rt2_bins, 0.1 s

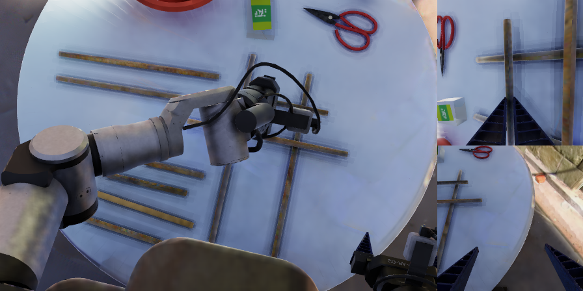R 244 -315 131, 71 0 -71, 1 -100 0, 103. L 481 -53 32, 44 -33 -84, -89 0 -46, 11. Camera 136 -15 1143, 21 5 -98, 21 -98 0

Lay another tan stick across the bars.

0 128 128 128 128 128 128 1 128 128 126 128 128 128 255
